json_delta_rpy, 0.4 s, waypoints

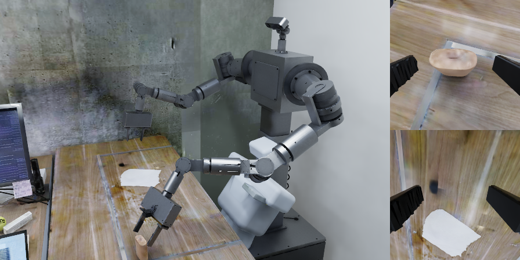R 712 -306 139, 20 -4 -98, -97 -17 -19, 80. L 841 555 90, 59 19 -78, 29 -96 -1, 96. Camera 1023 1617 893, -32 -88 -34, -94 34 0

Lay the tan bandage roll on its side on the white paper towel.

{"right": {"position": {"x": 0.0, "y": 0.2, "z": 0.0}, "grip": 0.84}, "left": {"position": {"x": -5.3, "y": -0.8, "z": 19.4}, "rotation": {"roll": -0.8, "pitch": 3.0, "yaw": 0.0}}}
